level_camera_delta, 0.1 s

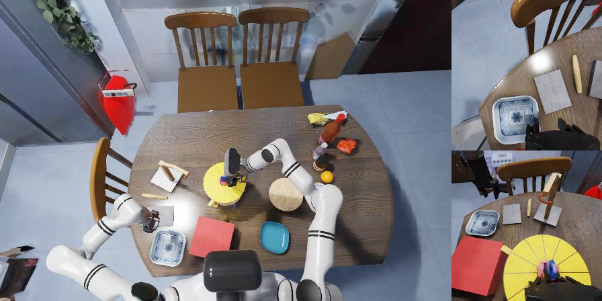R -13 1059 353, -48 88 1, 4 1 100, 12. L -316 1132 183, 0 100 0, 28 0 96, 42. Camera 1302, -2 91 41, 100 2 0

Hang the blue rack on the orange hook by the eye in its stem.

R464495508502509502488 L500500500500500500501
